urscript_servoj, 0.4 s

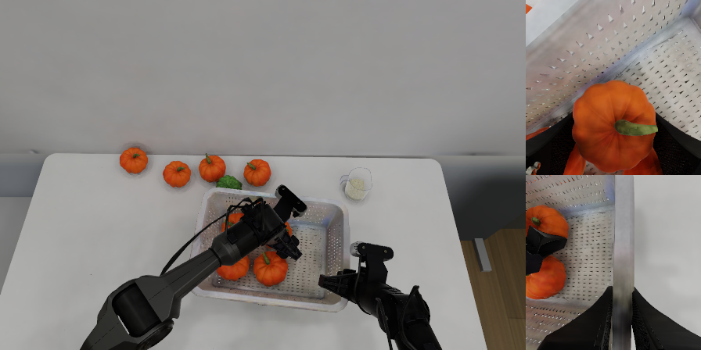R joints 10 66 -39 15 39 9, 263 -224 179, 49 23 -84, -6 -95 -29, 14. L joints -48 131 -118 8 66 -11, 372 -76 125, 27 -12 -96, -64 -76 -9, 71. Camera 29 -49 1002, 50 1 -87, 4 -100 2
servoj([0.1805, 1.1503, -0.6754, 0.2574, 0.6831, 0.1616]) # right
rq_move(219) # right
servoj([-0.8458, 2.2778, -2.0666, 0.1336, 1.1566, -0.1932]) # left
rq_move(74) # left

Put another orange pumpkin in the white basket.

rq_move(255) # right
servoj([-0.8480, 2.2813, -2.0669, 0.1410, 1.1567, -0.1940]) # left
rq_move(42) # left
